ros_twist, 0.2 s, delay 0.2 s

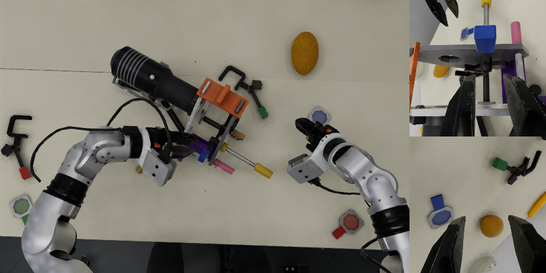R 357 -192 99, 58 28 -76, 42 70 58, 38. L 306 44 137, 13 -86 -49, -59 33 -74, 24. Camera 144 13 840, 25 1 -97, 3 -100 0

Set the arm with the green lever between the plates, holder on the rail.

right_twist: {linear: {x: 0.034, y: 0.005, z: -0.029}, angular: {x: -0.53, y: -0.18, z: 0.44}}
right_gripper: {position: 0.038}
left_twist: {linear: {x: 0.000, y: 0.000, z: 0.000}, angular: {x: 0.00, y: 0.00, z: 0.00}}
left_gripper: {position: 0.024}
